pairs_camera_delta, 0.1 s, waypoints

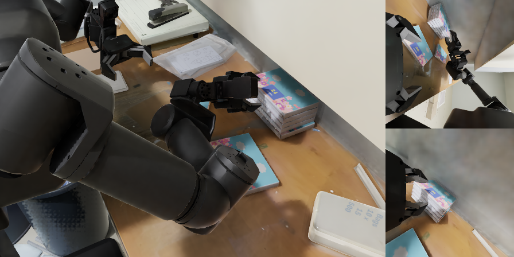R 158 -93 989, 77 -6 64, 5 100 3, 55. L -150 -148 1032, 59 71 -38, -79 42 -45, 106. Camera 727, 0 -73 -68

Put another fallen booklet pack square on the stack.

R: position x=-6 y=-2 z=-3 rotation rx=-4.3 ry=-1.1 rz=-3.2 grip=+1 | L: position x=-1 y=+0 z=+1 rotation rx=+0.0 ry=+0.4 rz=+0.5
